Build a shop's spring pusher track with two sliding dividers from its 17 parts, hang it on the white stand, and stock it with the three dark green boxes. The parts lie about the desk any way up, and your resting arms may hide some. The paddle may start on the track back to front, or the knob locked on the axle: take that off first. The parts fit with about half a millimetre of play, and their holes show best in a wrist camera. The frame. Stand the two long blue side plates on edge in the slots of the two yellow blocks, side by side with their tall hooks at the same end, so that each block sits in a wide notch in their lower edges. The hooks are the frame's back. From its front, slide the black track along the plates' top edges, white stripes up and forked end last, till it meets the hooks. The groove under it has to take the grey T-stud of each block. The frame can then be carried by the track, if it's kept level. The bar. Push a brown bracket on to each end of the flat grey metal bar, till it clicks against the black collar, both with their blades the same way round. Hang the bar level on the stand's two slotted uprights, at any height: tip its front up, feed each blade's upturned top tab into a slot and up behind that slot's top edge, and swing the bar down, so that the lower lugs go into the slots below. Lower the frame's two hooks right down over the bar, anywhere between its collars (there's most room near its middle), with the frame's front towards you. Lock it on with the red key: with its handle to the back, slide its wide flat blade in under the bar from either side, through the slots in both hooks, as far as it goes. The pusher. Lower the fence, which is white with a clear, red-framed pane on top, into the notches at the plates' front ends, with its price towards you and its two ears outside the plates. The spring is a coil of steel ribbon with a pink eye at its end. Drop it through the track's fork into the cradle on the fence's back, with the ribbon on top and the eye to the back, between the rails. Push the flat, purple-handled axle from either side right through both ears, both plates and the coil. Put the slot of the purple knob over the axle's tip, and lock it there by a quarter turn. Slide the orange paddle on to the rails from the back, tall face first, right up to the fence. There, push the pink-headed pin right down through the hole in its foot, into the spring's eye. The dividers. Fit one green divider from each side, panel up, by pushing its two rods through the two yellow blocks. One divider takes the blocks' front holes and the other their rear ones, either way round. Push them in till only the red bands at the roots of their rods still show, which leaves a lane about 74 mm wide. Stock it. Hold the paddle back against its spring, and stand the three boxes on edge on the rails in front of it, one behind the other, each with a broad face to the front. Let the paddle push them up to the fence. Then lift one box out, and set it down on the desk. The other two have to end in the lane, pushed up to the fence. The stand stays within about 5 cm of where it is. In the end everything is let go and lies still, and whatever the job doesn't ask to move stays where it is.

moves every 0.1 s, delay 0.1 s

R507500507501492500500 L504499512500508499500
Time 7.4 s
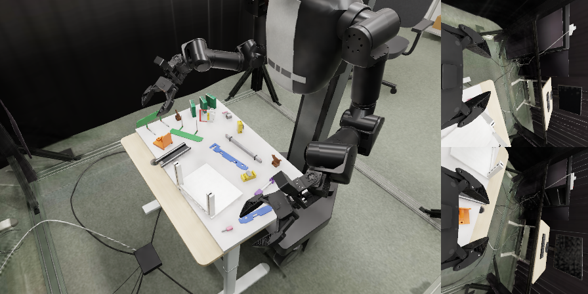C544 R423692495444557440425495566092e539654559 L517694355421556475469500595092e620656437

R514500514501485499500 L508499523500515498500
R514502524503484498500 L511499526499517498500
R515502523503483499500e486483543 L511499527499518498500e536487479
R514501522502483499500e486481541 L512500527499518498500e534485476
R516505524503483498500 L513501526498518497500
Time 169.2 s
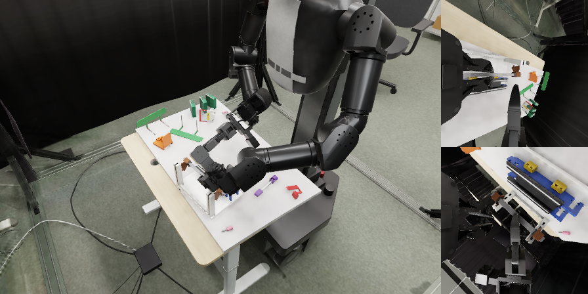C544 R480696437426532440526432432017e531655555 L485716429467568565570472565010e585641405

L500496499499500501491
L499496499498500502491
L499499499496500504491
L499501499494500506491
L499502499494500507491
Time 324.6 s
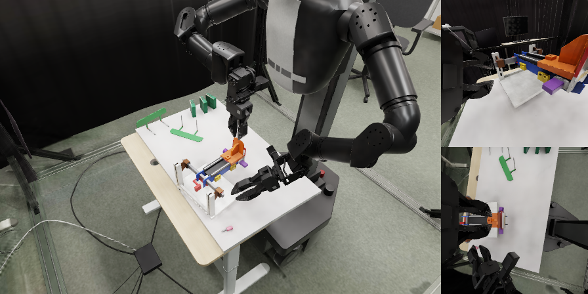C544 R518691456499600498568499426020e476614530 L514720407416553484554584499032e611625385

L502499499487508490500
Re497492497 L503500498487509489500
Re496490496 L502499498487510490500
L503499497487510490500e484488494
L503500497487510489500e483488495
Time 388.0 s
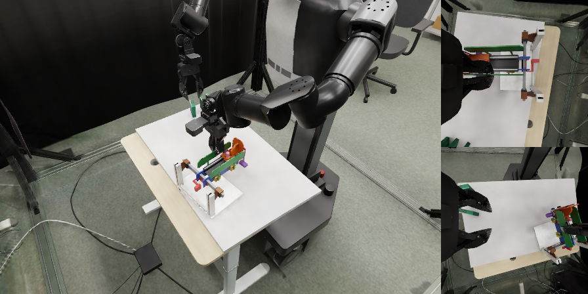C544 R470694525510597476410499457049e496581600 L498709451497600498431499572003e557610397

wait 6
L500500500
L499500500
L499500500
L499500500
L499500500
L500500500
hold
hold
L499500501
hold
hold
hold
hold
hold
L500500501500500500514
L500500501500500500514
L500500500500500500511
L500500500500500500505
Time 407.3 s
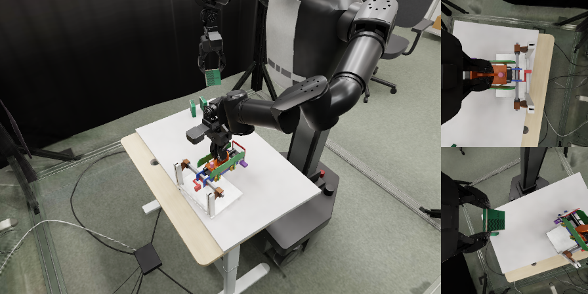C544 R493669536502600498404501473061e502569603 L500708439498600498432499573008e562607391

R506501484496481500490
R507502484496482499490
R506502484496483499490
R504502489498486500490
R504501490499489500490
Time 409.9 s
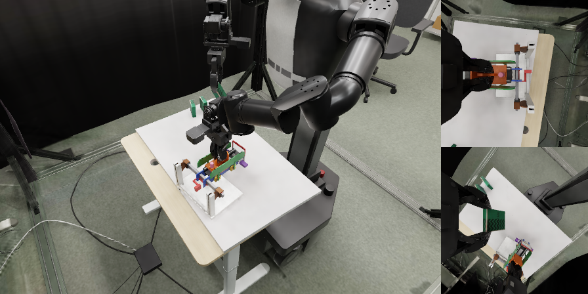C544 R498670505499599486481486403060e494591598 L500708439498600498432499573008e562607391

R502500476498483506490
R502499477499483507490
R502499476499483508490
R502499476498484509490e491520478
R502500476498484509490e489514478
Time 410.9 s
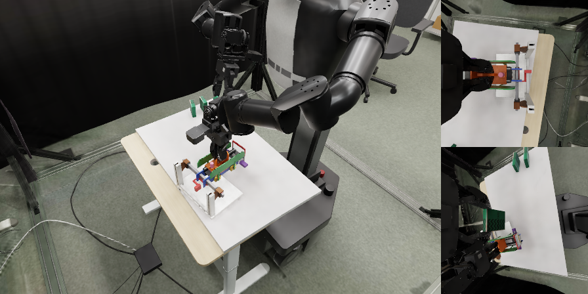C544 R500672481478595477545489411060e493625577 L500708439498600498432499573008e562607391

R505516472498490507490
R505517473499491507490
R504518470499491508490
R506519469498491508490
R504513480499495505490e497504483
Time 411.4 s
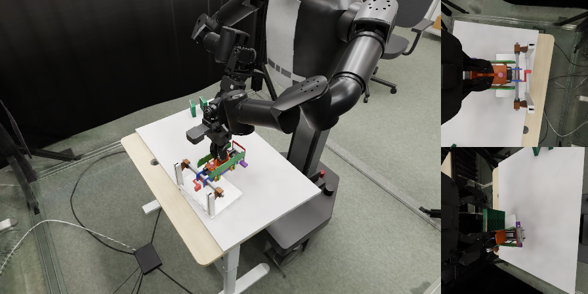C544 R502680466468590469561494421060e492632564 L500708439498600498432499573008e562607391

R506512481500495503490e496504481
R505511475499495505490
R507511476499495504490
R507509482499496503490
R505504485
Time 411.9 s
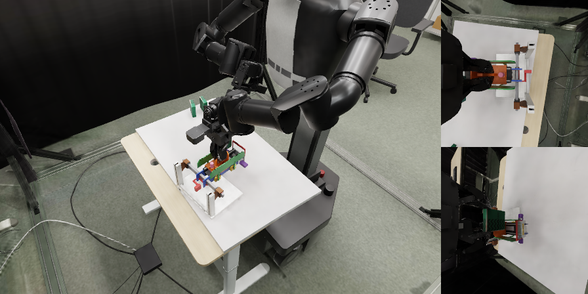C544 R504686455464586465568498426060e493636554 L500708439498600498432499573008e562607391

R508502488
R506501489
R505501491e496499489
R503500493e495497490
R503500493
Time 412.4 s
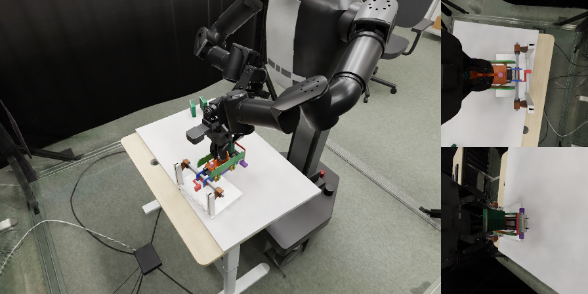C544 R507688450464586464568499427060e494638548 L500708439498600498432499573008e562607391

R504501493
R504500493
R502499495
R501499497
hold
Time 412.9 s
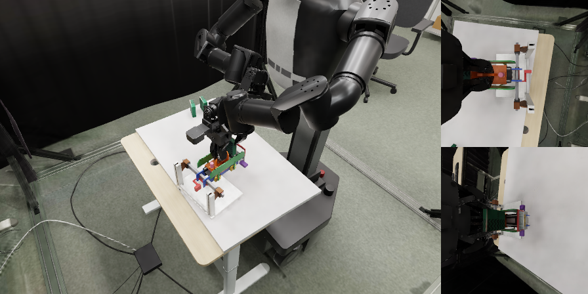C544 R509688447464586464569499427060e494638545 L500708439498600498432499573008e562607391

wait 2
R499504499
R499509499
R499513500
R500516501
R500516501
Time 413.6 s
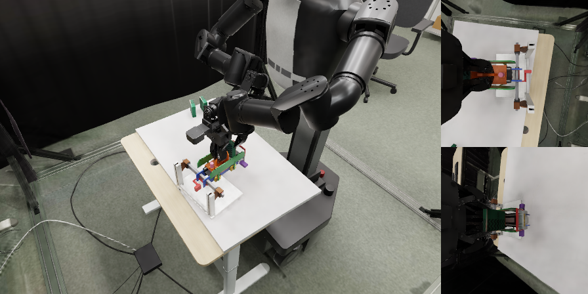C544 R508692446463586464569498427060e494639546 L500708439498600498432499573008e562607391

R501514502
R501510501
R501509501
R500508501
R501508501
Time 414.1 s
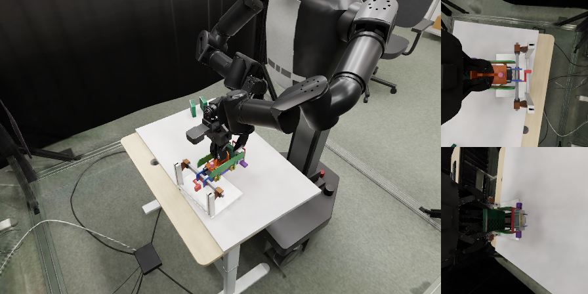C544 R508697447463586464569499427060e495640546 L500708439498600498432499573008e562607391

R501505501
R501505501
R500506500
R500504501
R501502501
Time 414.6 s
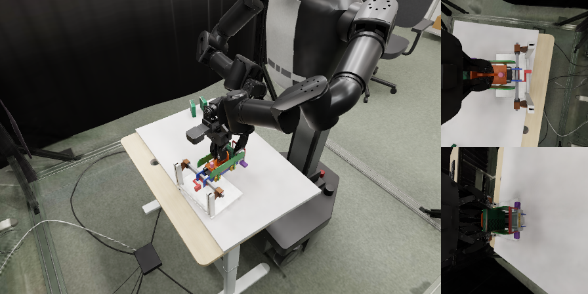C544 R508699447463586464568499427060e496640547 L500708439498600498432499573008e562607391

hold
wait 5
R501501500500499500519
R501501500500499500519
R501501501500500500516
R499499501500500500507
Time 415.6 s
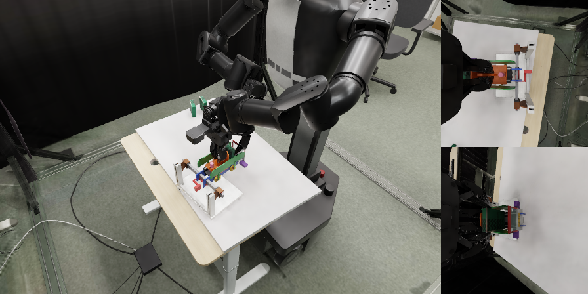C544 R509700447464586464569498427077e496640547 L500708439498600498432499573008e562607391

hold
R498498499
R499498499
R499498499
R503486505
R508474511
R504481521499501500500
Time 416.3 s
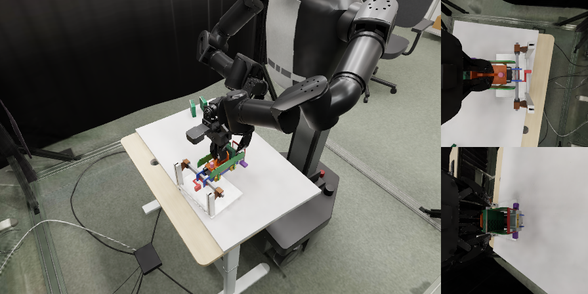C544 R510696450464586464569499427079e496639550 L499708439498600498432499573008e562607391

R497494530500502499500
R493501534502503499500
R492502531501503498500
R491505532500502498500
R489506535501503499500
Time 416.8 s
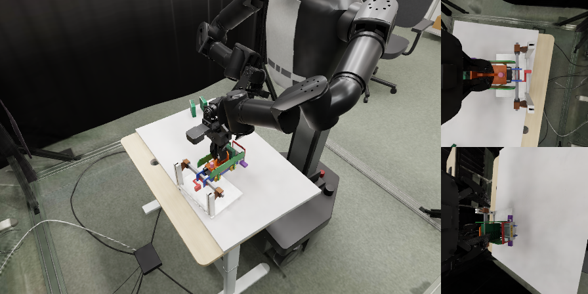C544 R508696464465587467566498425079e495635562 L499707439498600498432499573008e562607391

R493503522
R494503521501502499500
R491504527500502498500
R488507535501503499500
R492503522
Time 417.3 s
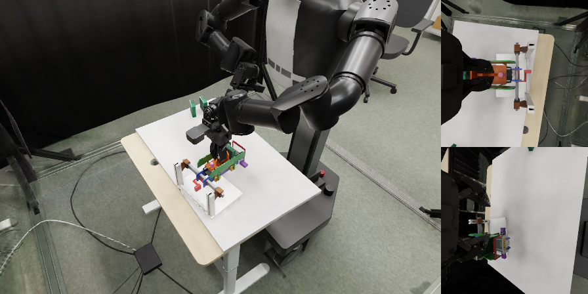C544 R504699479466589470563497422079e494627576 L499707439498600498432499573008e562607391

R494504521501501499500
R492505527501502498500
R488507535502503499500
R494503521
R494503522501502499500
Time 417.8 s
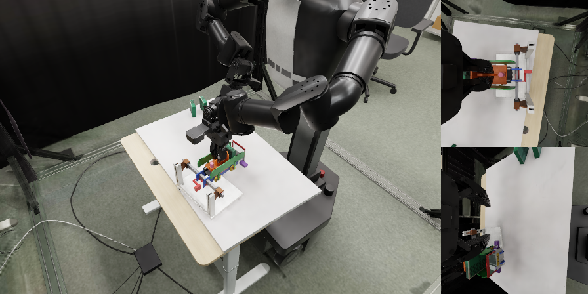C544 R500703493467591473560498420079e495616588 L499708439498600498432499573008e562607391

R492505528501502498500
R489507536502503499500
R494504522
R495505523501501499500
R493506528501502498500
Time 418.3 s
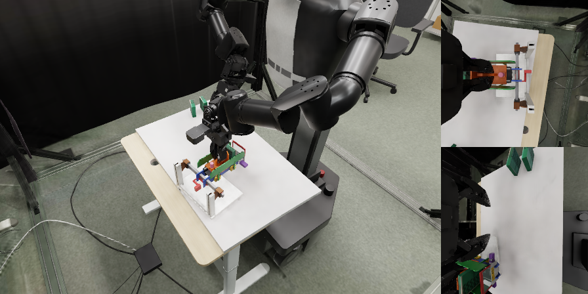C544 R497706505469592475557497418079e496607594 L499707439498600498432499573008e562607391

R490508537503503499500
R494505523
R493505523501502499505
R491506528501502499505
R489509538503503499500
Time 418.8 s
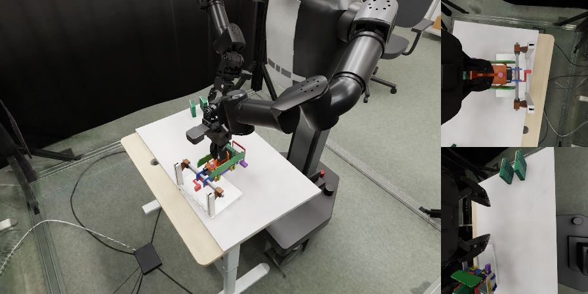C544 R494709518470593478554497416080e497596599 L499707439498600498432499573008e562607391

R494505523
R494505524502501499500
R492506528501502498500
R489508537502503499500
R493505524
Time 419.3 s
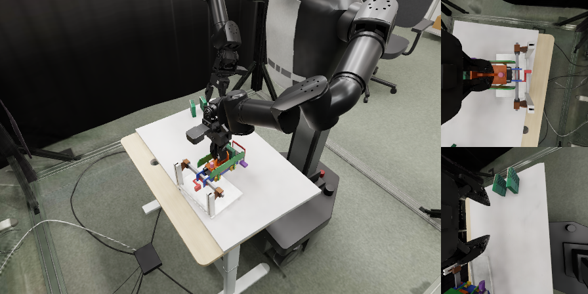C544 R490713533472594481551497414083e499587602 L499707439498600498432499573008e562607391

R494506524502502499500
R492507528501502498500
R489508536502503499500
R493505524
R494505523502502499500
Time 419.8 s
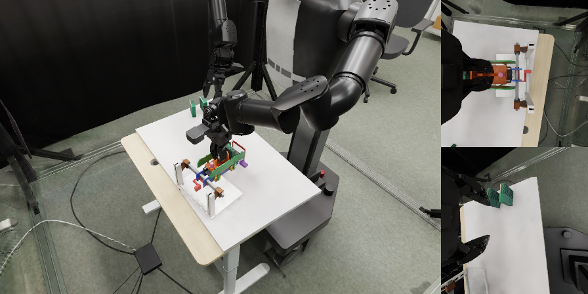C544 R486717548474595484547499412083e500580603 L499707439498600498432499573008e562607391

R492506528501502498500
R489507534502502499500
R492505524
R494504519501502499500e496495497
R495504518e496496497
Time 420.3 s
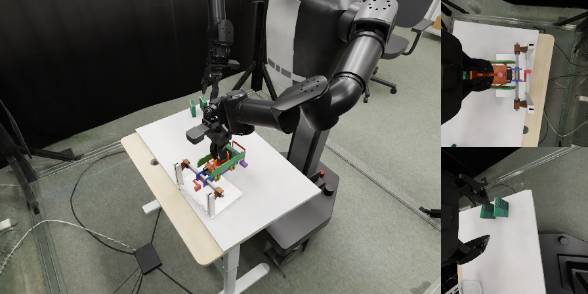C544 R483720560476596486545498411083e500578603 L499707439498600498432499573008e562607391

R494503517502501500500
R495503513
R495502509
R497501509500501500500
R498501508
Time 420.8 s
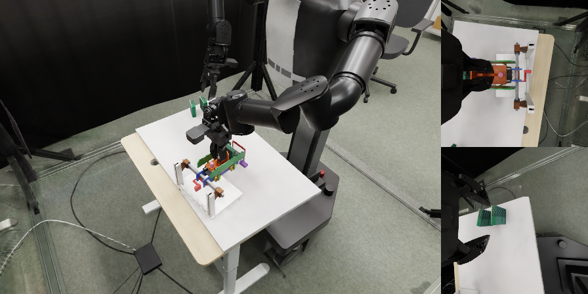C544 R481721567476596488543499410083e500577603 L499707439498600498432499573008e562607391

R497501507
R497501507501501499500
R497501507
R496500503
R496499500
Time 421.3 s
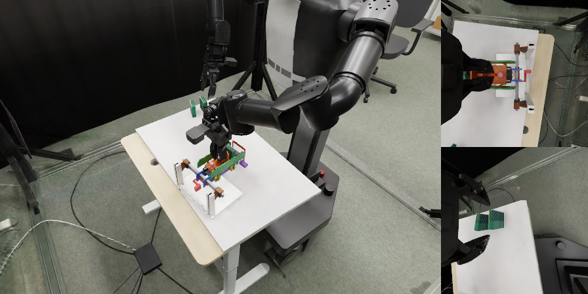C544 R481722571478597489542499409083e500576603 L499707439498600498432499573008e562607391

R498499499
R498499499
R498499498
R498499498
R498499498
R498499498
R498499498
R498499499
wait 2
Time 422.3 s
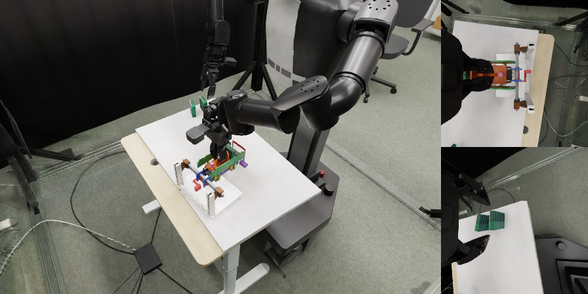C544 R480722571477597489542500409083e500577603 L499707439498600498432499573008e562607391

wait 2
R498508498
R496516497
R496517497
R496514498
R496513498
R496513498
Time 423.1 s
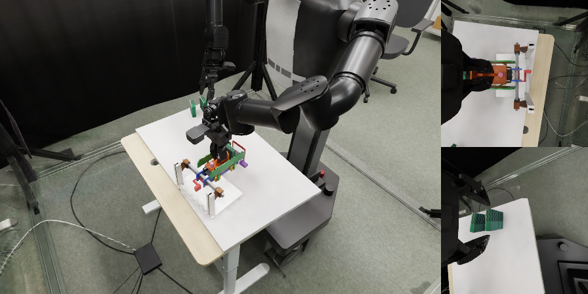C544 R479729570477597489542499409083e499583603 L499707439498600498432499573008e562607391

R497508499500500500460
R499503500500500500460
R499501499500500500460
R500500499500500500460
R500500499500500500460
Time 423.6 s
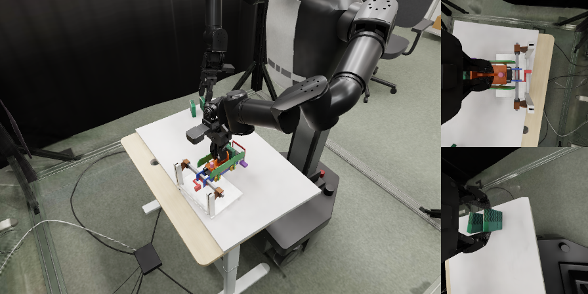C544 R478731570478597489542500409061e499585603 L499707439498600498432499573008e562607391

R500500499500500501460
hold
R501494500
R503489501
R501480501
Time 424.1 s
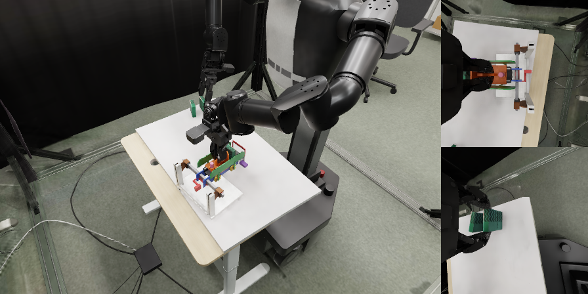C544 R477728569477597489542500409061e499583603 L499707439498600498432499573008e562607391

R502475501
R500484501
R500495499
hold
hold
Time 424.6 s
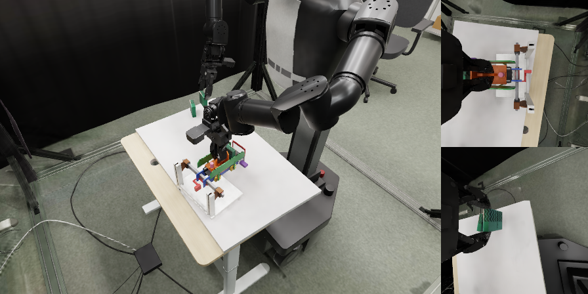C544 R478722569477597489542500409061e500577603 L499707439498600498432499573008e562607391

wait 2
Re509503506
Re518506512
R498501498e523509514
R496500497e525511515
R495499498e529513515
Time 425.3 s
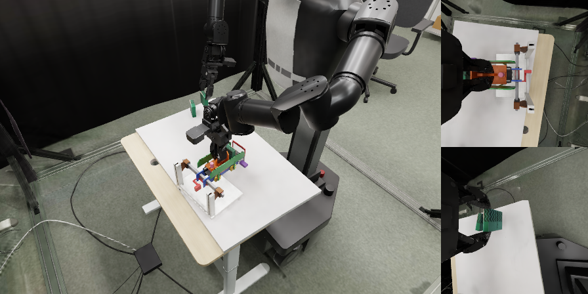C544 R479722570478597490542500409061e507579607 L499707439498600498432499573008e562607391

R495499498e530515514
R494499496
R495500497
hold
R501501502
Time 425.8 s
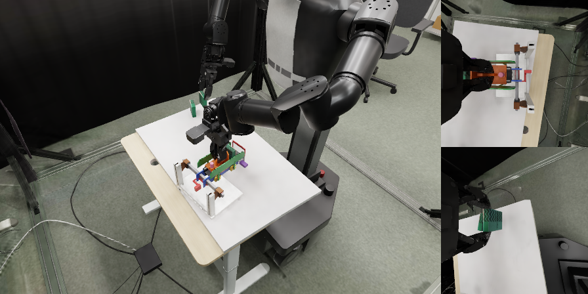C544 R478722569477597489542500409061e516583612 L499707439498600498432499573008e562607391

hold
hold
R503481489500498500490
R506462477500497500490
R504452468498497501490
R505452469498496501490
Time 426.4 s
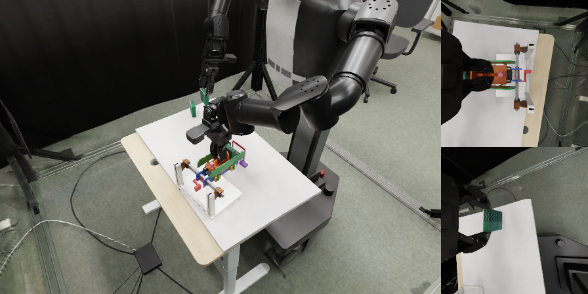C544 R481710562478597488545499411061e521580613 L499707439498600498432499573008e562607391

R506453470499496501490
R505453469499496501490
R506458464499496501490
R506462460499496501490
R509475459499495501490
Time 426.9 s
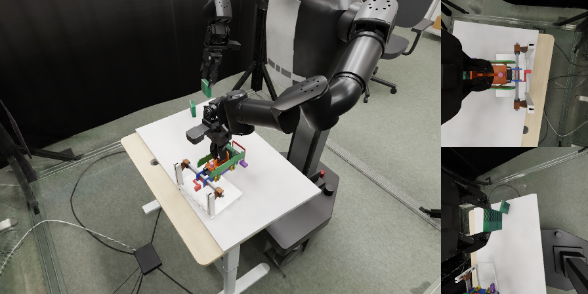C544 R485690548478597487549499413061e526576615 L499707439498600498432499573008e562607391

R507485462499495501490
R510490464499496500490
R505494478
R507498477
R508500471500498500490
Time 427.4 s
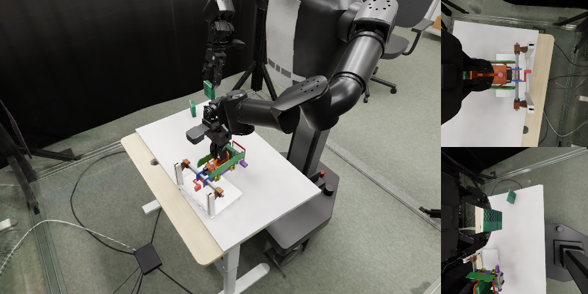C544 R488683532478596485554499416061e516579612 L499707439498600498432499573008e562607391

R513500463499496500490
R508501478
R510501478500497499490
R510500471500497499490
R512500463499496499490
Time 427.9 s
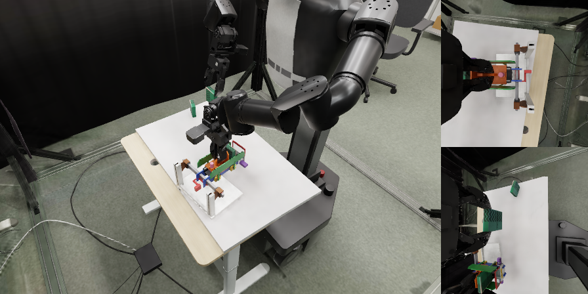C544 R492683516478596484557499418061e501585603 L499707439498600498432499573008e562607391

R508501478
R508501479500498500490
R509501472500498500490
R513501465500496500490
R508501480
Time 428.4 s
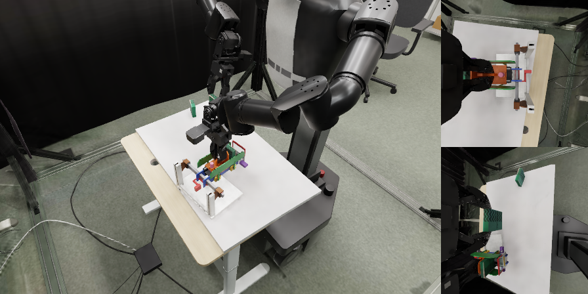C544 R496683501478596482560499420061e486591589 L499707439498600498432499573008e562607391

R508501479500498499490
R508502471500498500490
R510501464499496500490
R508501479
R506502478
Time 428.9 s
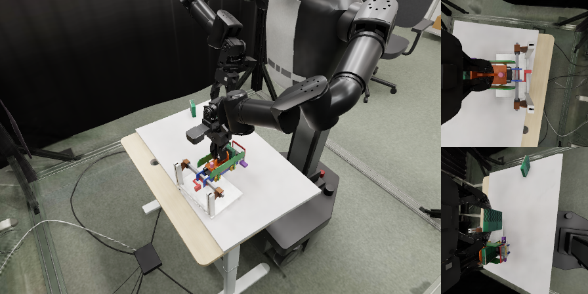C544 R500683490479596481563498423061e477595574 L499707439498600498432499573008e562607391

R508503471500499500490
R511503464500497500490
R506502479
R506503478499498500490
R508505471500498500490
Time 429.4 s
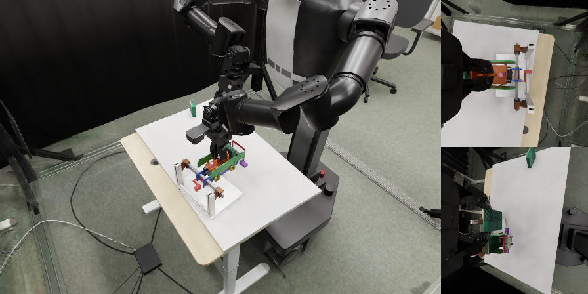C544 R504685476480596481566499424061e472600557 L499707439498600498432499573008e562607391

R511505464500497500490
R506503478
R506503481
R509504478
R510504476499499500490
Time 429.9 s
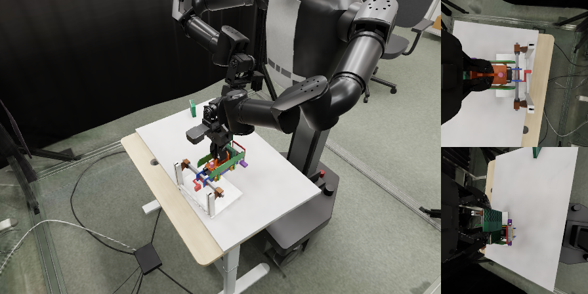C544 R507686464480596480567499426061e471603545 L499707439497600498432499573008e562607391

R507503482
R507502486
R507502489
R506502491
R505501492
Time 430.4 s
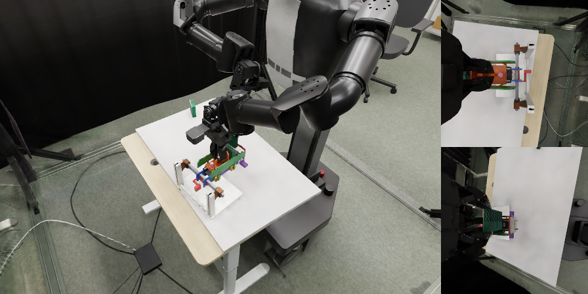C544 R511687456480596479568498427061e472606535 L499707439497600498432499573008e562607391

R505501493
R505501493
R504501493
R504501494
R502501497
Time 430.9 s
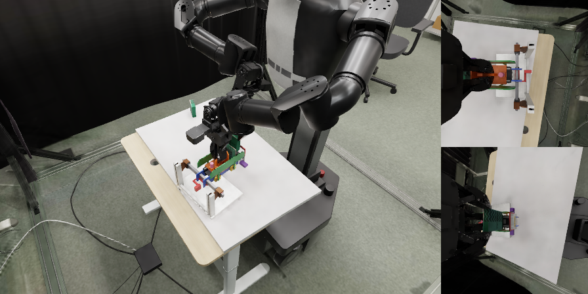C544 R513688453480596479568498427061e473607531 L499707439497600498432499573008e562607391

R501501499e499497496
Re499496496
hold
hold
hold
